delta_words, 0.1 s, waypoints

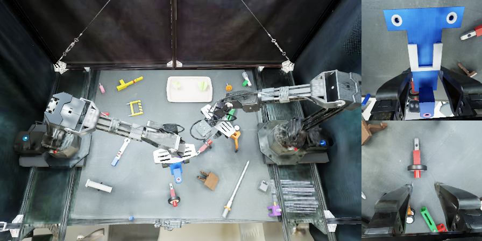R 140 876 343, -18 97 -17, -64 1 77, 34. L -8 892 219, 0 100 0, 98 0 20, 44. Camera 974, 1 91 42, 100 -2 0

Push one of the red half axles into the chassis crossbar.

R right 7 down 8 near 4 tipaway 0 close 1 L right 0 tipaway 0 close 44
